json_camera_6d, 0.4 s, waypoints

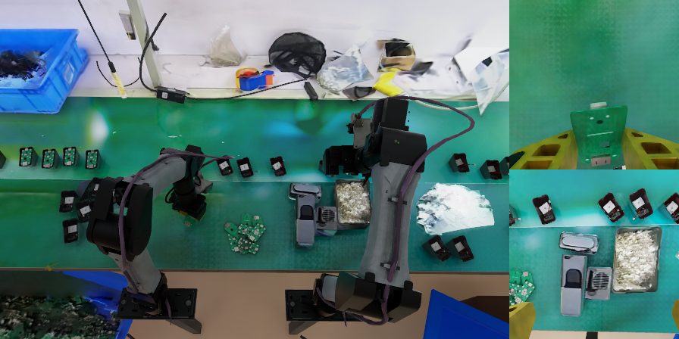R 235 -12 732, -3 9 100, 100 0 3, 94. L -195 141 935, 0 68 73, 91 30 -28, 30. Camera 918, 1 -54 -84
{"right": {"position": [0.235, -0.012, 0.732], "rotation": [0.001, -0.996, 0.091, 1.000, 0.003, 0.029], "gripper": 0.094}, "left": {"position": [-0.195, 0.141, 0.935], "rotation": [0.409, -0.668, 0.621, 0.912, 0.303, -0.275], "gripper": 0.030}}

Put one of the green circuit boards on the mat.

{"right": {"position": [0.235, -0.012, 0.732], "rotation": [0.001, -0.996, 0.091, 1.000, 0.003, 0.029], "gripper": 0.094}, "left": {"position": [-0.227, 0.144, 0.956], "rotation": [0.288, -0.676, 0.679, 0.958, 0.188, -0.218], "gripper": 0.024}}
